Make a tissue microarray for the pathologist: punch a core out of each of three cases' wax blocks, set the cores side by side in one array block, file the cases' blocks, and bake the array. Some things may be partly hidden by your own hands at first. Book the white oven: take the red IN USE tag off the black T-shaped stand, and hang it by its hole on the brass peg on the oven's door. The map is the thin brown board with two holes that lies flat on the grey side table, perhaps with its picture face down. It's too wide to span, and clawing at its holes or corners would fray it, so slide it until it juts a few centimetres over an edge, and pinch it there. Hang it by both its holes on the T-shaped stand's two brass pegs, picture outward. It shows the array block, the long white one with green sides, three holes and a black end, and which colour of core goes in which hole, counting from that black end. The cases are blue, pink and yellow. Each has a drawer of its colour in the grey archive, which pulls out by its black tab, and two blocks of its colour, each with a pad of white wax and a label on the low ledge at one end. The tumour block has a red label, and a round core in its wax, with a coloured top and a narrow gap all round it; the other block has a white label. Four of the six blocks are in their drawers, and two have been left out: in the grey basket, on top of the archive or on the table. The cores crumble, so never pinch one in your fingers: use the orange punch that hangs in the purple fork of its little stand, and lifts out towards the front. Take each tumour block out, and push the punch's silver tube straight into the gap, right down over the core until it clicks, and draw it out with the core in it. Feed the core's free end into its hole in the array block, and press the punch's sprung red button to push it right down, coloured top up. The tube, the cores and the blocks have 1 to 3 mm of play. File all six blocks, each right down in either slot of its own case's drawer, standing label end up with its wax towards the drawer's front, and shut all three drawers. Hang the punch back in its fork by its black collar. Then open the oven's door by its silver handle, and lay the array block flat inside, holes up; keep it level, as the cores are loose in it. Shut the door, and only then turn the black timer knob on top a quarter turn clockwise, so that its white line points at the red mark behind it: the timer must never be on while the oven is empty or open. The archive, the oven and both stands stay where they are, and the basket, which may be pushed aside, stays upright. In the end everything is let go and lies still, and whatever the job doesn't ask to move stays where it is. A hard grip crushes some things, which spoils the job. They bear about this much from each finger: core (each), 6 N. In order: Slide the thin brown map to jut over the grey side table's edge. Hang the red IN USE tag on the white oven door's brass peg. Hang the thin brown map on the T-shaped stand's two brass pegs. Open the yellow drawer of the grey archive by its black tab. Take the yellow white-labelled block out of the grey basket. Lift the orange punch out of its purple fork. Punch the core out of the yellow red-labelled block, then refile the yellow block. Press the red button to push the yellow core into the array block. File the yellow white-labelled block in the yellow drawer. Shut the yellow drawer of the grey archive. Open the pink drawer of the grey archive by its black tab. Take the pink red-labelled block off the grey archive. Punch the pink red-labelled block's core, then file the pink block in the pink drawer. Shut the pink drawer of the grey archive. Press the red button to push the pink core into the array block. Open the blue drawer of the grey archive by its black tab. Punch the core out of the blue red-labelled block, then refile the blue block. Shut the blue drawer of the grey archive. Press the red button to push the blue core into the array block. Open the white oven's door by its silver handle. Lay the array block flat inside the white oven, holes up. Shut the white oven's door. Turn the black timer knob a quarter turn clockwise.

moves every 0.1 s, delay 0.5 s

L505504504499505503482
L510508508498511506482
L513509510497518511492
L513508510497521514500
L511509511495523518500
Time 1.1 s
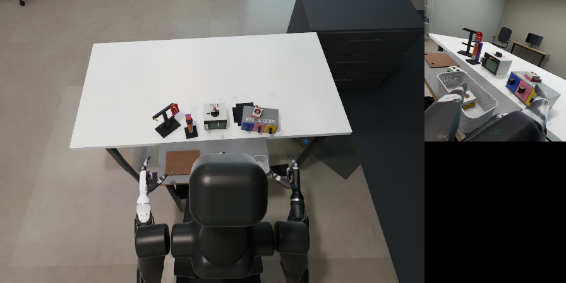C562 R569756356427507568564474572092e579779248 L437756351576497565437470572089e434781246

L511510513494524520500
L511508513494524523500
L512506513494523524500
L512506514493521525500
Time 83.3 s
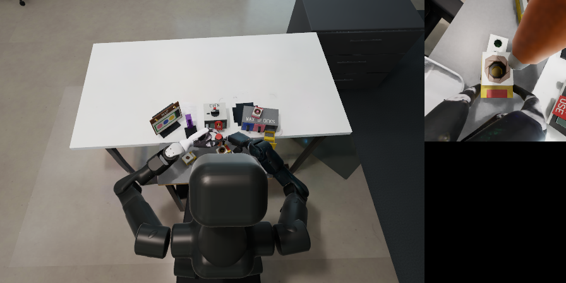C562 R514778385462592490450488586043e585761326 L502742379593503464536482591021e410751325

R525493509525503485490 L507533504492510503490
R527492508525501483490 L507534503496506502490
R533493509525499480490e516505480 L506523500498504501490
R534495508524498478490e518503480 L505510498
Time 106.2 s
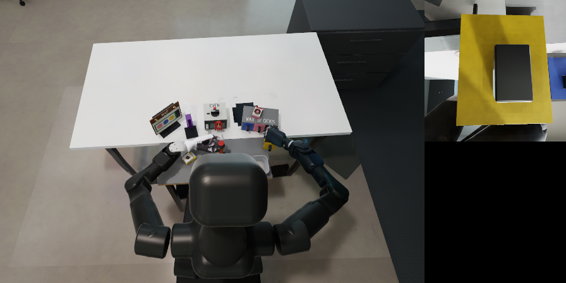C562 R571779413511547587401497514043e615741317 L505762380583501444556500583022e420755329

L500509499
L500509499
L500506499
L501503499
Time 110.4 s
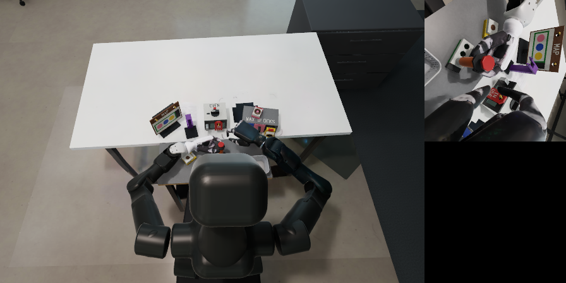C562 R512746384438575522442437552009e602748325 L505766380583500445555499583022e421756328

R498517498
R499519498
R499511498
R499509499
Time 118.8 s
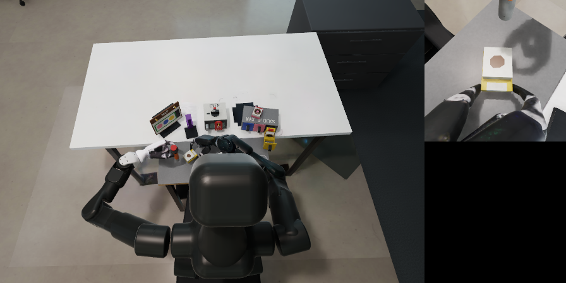C562 R476783383457584466436499577043e562750341 L454752369592501460540499592022e387745301

R563483507527496487490
R565482510527495485490
R567483512525494483490e548482476
R568484512523493483490e546480474
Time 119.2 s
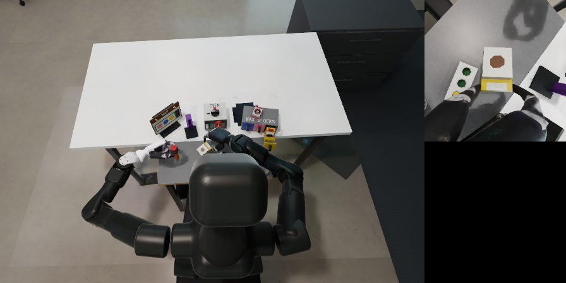C562 R495772388466594501436476574043e580747339 L454752369592501460540499592022e387745301

R567487511520492483490
R569489511518491481490
R571488514515491480490
R572489515513492480490
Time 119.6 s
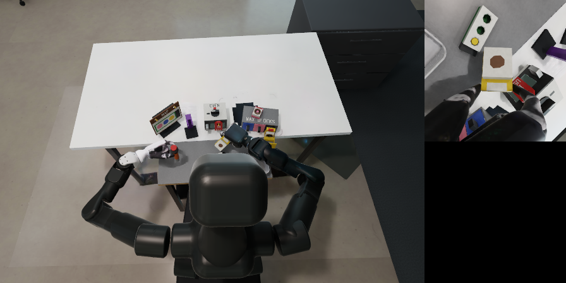C562 R516764392480591535426462556043e598742332 L454752369592501460540499592022e387745301

R570490515510492482490
R568492513507493484490e520457487
R560497511504497489490e515463490
R552495512503500493490
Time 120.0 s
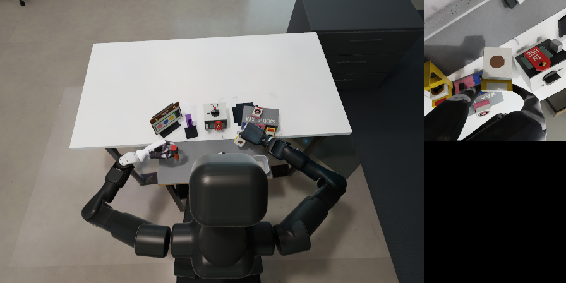C562 R537760395492581558411468532043e613734324 L454752369592501460540499592022e387745301

R529499509503501498490
R511509504
R500517499e499498502
R498521498e498497504
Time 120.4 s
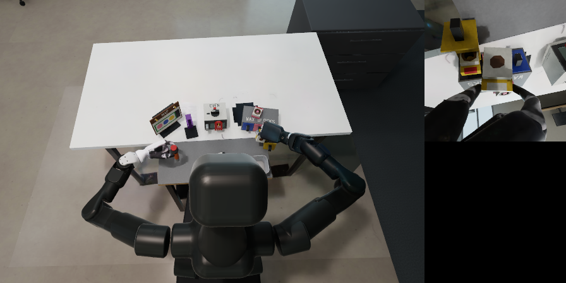C562 R560760399500575566403485517043e622722319 L454752369592501460540499592022e387745301

R499513501
R498503507503500502490
R498506505
R499511502e496497506
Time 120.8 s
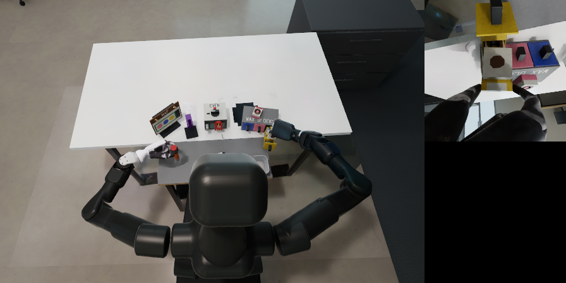C562 R571762402504572569402489517043e624717317 L454752369592501460540499592022e387745301

R500508501e498495505
R499498503
R499493504
R499496502
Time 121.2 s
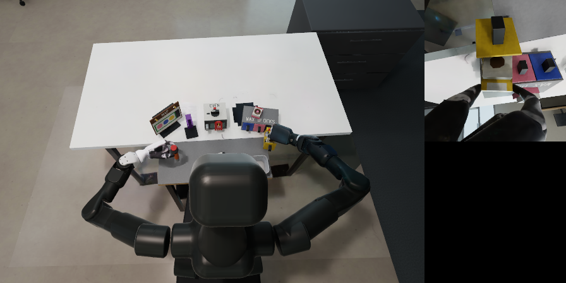C562 R571768402503573569402488516043e623718318 L454752369592501460540499592022e387745301

R499496502
R499496502
R499496502
R499497501
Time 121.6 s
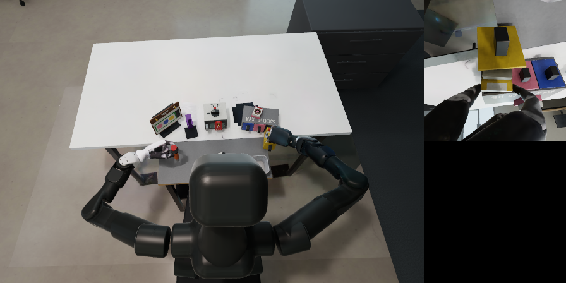C562 R571772401503573568402489516043e622717320 L454752369592501460540499592022e387745301

hold
hold
hold
R501503501
R501506502500501499490
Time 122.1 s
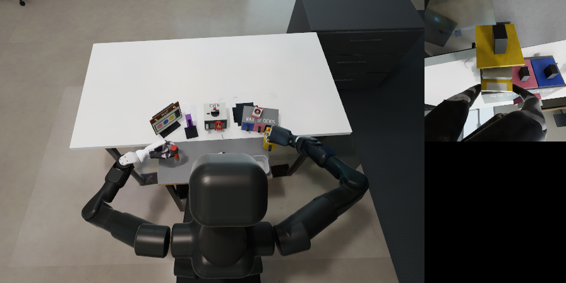C562 R571771402503573569402489516043e622717320 L454753369592501460540499592022e387745301

R500506502
R499508500
R500510499e497496505
R501509499e497494505
R501505500
R503503501
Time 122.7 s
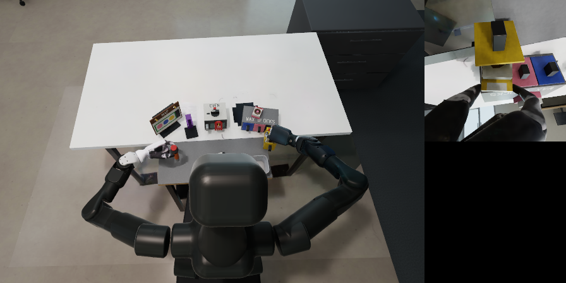C562 R571771402503572569402488517043e622717320 L454753369592501460540499592022e387745301

R504504501
R504503502
R505503503
R503504501501499497490e498495503
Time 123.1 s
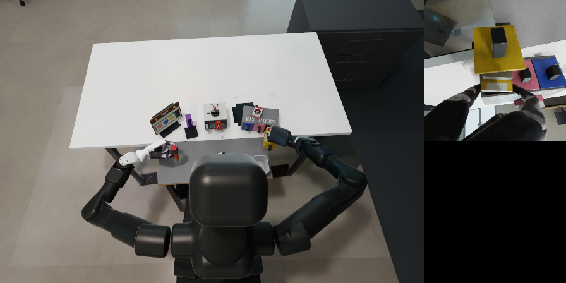C562 R571773403503572569402488517043e621717321 L454753369592501460540499592022e387745301

R502506498503500496490e499495502
R499505496506500494490
R498504495508500492490
R498505493506500493490
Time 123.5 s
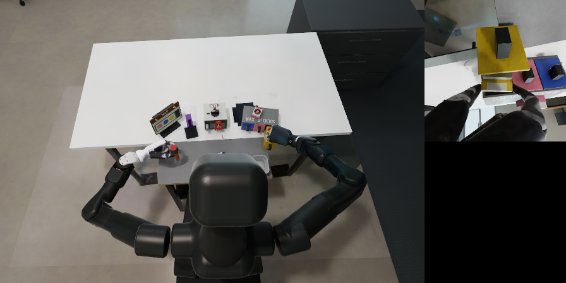C562 R572774404503572569402488517043e621717322 L454753369592501460540499592022e387745301

R498506492505500494490
R498507492504500495490
R497508493502500497490
R497509493501499498490
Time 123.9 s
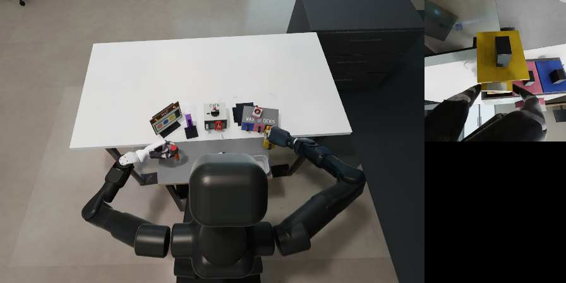C562 R571775404507568573402492516043e620716322 L454753369592501460540499592022e387745301

R497507495
R499507496
R500506496
R500505496
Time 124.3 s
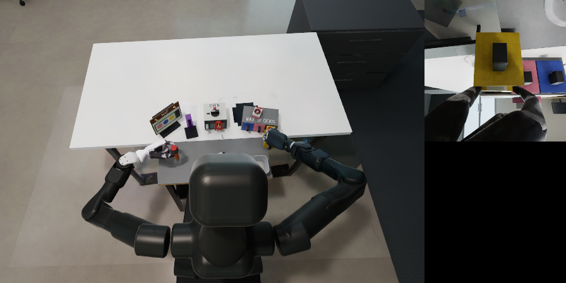C562 R570775403511560579401497516043e621716321 L454753369592501460540499592022e387745301

R500505497
R500505497
R500504497
R500502498
